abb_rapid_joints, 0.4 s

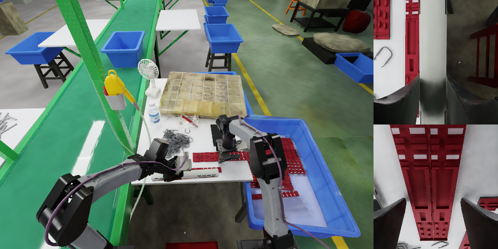R joints 13 132 106 -66 5 104, 426 -186 15, -1 -8 -100, -100 0 1, 74. L joints -35 94 59 -16 32 47, 288 26 84, 13 -74 -66, -99 -2 -17, 32. Camera -94 0 816, 69 -1 -73, -3 -100 -1
T_ROB_R: MoveAbsJ [13.4,132.0,105.8,-65.8,4.6,103.8], vmax, fine, tool0;
T_ROB_R: g_MoveTo 74.1;
T_ROB_L: MoveAbsJ [-34.9,93.8,58.6,-16.2,31.9,46.6], vmax, fine, tool0;
T_ROB_L: g_MoveTo 32.0;

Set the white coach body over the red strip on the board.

T_ROB_R: MoveAbsJ [12.6,129.8,109.9,-71.9,4.6,103.0], vmax, fine, tool0;
T_ROB_R: g_MoveTo 74.3;
T_ROB_L: MoveAbsJ [-37.1,100.8,61.0,-11.9,30.0,46.0], vmax, fine, tool0;
T_ROB_L: g_MoveTo 0.0;
